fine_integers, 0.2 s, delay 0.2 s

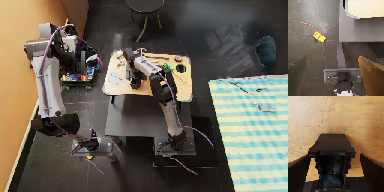R 414 -9 36, 32 -6 -94, -15 -99 1, 87. L 278 271 301, 45 -2 -89, -3 -100 1, 87. Camera -153 -33 892, 46 -2 -89, -1 -100 2
41428,-907,3605,30544,-2270,5129,8664,27776,27116,30139,30437,-403,7255,8700

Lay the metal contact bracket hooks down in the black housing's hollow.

40085,-2493,12726,29880,-4203,5664,8700,27792,27106,30167,30429,-405,7280,8700
